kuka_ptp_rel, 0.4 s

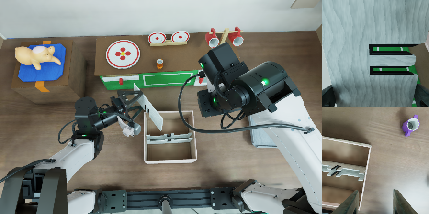R joints 29 86 95 -86 6 19, 265 -122 272, 25 3 -97, 16 -99 1, 30. L joints -5 85 24 43 54 95, 326 93 166, 51 -84 -19, -25 7 -97, 77. Camera 68 28 791, 35 -1 -94, -3 -100 0

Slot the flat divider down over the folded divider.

R: GRIP(29.7)
L: PTP_REL {A1 -5.47, A2 11.83, A3 7.91, A4 12.68, A5 5.39, A6 3.96}
L: GRIP(70.8)
